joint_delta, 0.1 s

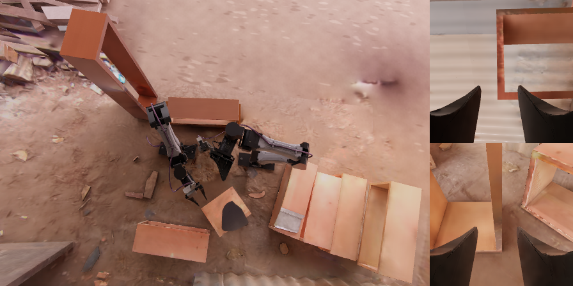R joints 28 57 11 40 -15 -1, 263 -40 139, 73 68 -10, 68 -73 -1, 46. L joints -97 53 55 -5 -80 89, 152 42 394, 96 -29 -1, 0 2 -100, 43. Camera 244 23 1340, -23 -3 -97, -14 99 0

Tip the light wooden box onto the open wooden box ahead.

R508537513526507502499 L499499500499499500501
